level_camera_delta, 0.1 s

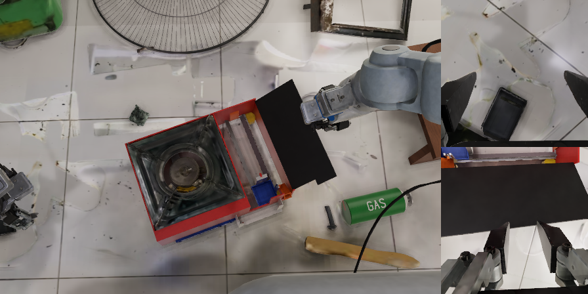R 205 974 365, -23 97 13, -32 -19 93, 30. L -435 1033 198, 5 96 27, 62 18 -76, 86. Camera 1183, 0 96 30, 100 0 0

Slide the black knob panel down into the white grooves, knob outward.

R500500500500500500501 L475513494496507507500
